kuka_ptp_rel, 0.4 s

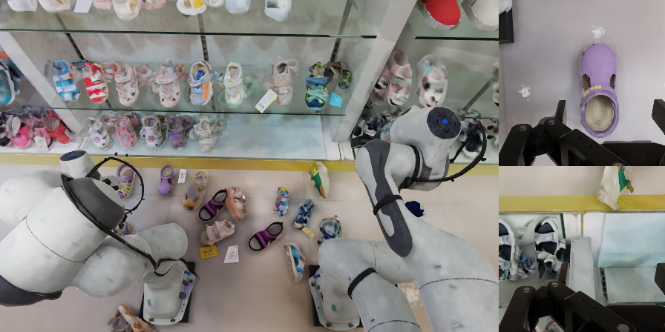R joints -3 -63 -8 -161 -3 127 -8, 347 -364 405, 48 0 -87, 1 100 0, 88. L joints 25 -22 26 -167 29 131 27, 155 535 121, -30 -1 -96, 3 100 -3, 88. Camera -192 9 1108, 54 1 -84, 3 -100 0

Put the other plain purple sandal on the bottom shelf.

L: PTP_REL {A1 1.41, A2 -2.05, A3 0.47, A4 -1.59, A5 1.31, A6 0.03, A7 0.83}
L: GRIP(88.3)
